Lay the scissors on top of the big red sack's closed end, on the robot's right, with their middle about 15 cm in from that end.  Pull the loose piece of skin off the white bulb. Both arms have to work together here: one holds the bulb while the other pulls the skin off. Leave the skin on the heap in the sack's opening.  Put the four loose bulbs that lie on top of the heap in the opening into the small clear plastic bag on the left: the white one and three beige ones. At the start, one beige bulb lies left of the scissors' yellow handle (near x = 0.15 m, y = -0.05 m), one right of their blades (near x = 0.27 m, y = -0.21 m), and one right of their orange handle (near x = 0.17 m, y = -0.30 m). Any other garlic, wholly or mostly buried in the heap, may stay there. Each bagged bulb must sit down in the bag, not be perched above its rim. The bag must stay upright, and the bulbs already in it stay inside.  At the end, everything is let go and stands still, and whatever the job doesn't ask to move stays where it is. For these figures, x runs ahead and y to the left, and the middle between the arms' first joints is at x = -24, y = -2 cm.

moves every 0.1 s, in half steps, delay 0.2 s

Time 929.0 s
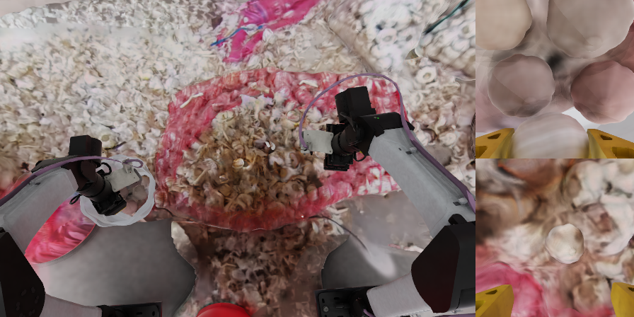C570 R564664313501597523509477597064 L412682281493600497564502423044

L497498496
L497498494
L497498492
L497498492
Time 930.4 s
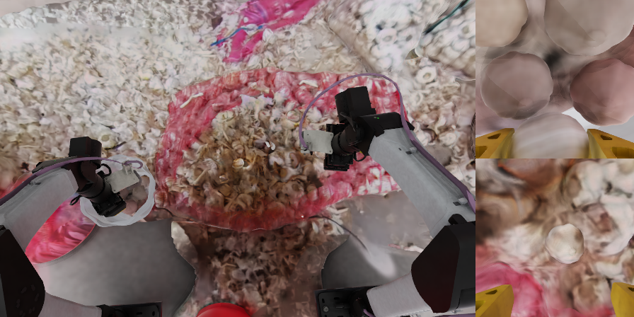C570 R564664313501597523509477597064 L411683280493600496564501424044

L500498502502500500509
L500498502502500500508
hold
hold
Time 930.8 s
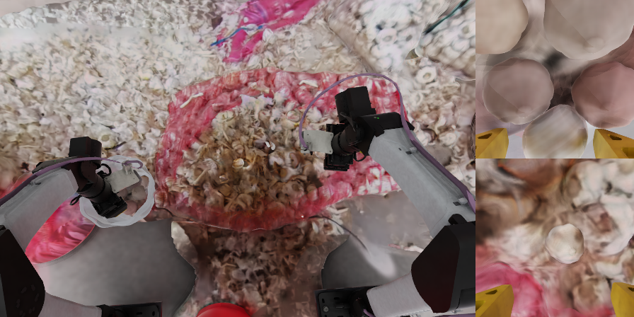C570 R564664313501597523509477597064 L411683280493600496564502424053

hold
hold
hold
L500462500
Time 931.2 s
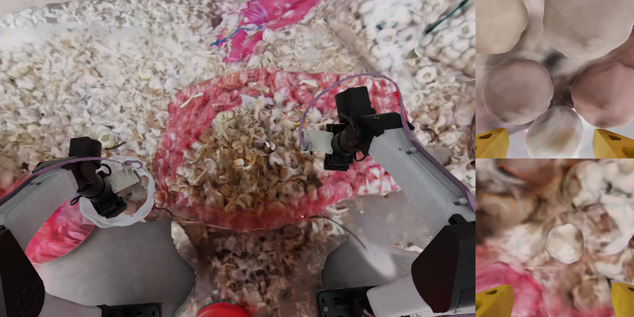C570 R564664313501597523509477597064 L411683280493600496564502424053

L500430500
L500394500
L501374504
L523380507
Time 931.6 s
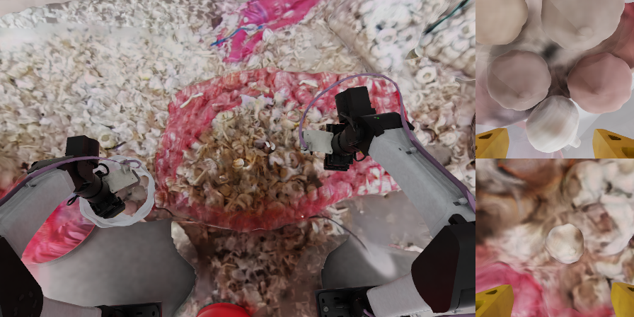C570 R564664313501597523509477597064 L411678280493600496564502424053

L548392504498502498500
L572432505
L591464510499502496500
L595486515503498494500
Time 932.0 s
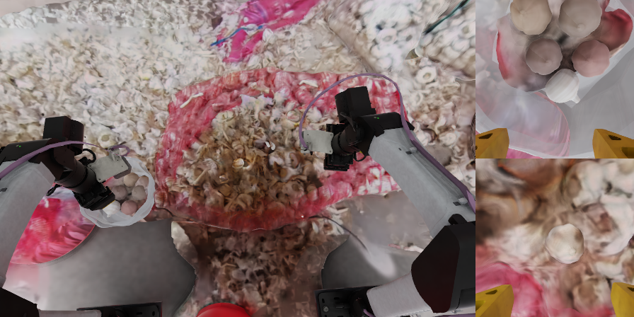C570 R564664313501597523509477597064 L414660283492600500564505423053

L569494515503496494500
L569496525507494495500
L576496532509494495500
L590498538511496495500
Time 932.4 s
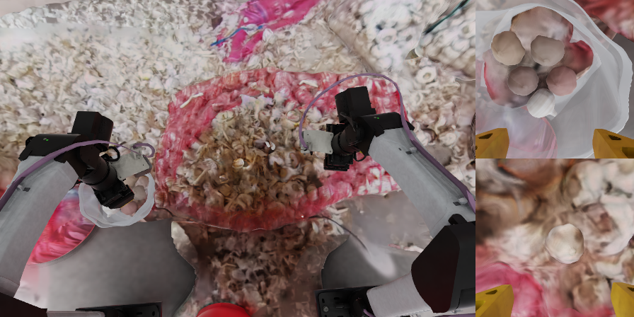C570 R564664313501597523509477597064 L426657283493600499561503421053

L576502536509496495500
L574508538507494495500
L579510541509494495500
L593508545509496495500
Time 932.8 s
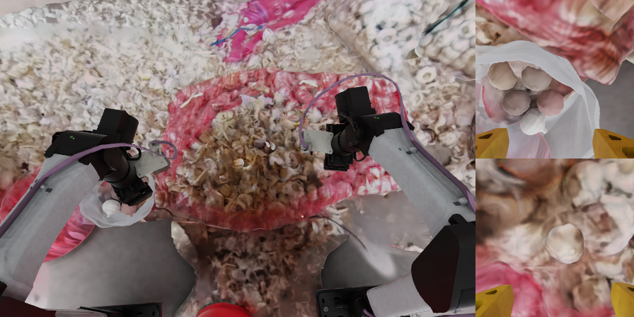C570 R564664313501597523509477597064 L438656285494600503560505420053

L578508537509498495500
L578506539509496495500
L580508539509494493500
L593508543509496493500
